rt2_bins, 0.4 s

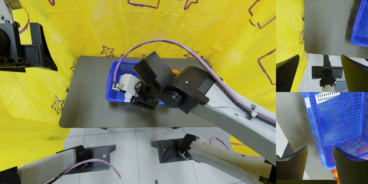R 218 -62 157, 32 31 -89, 92 -33 22, 54. L 276 275 317, 51 2 -86, 1 -100 -1, 87. Camera 59 7 564, 42 -8 -90, -9 -100 5

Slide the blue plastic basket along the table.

0 126 140 119 125 128 146 108 128 128 128 128 128 128 0
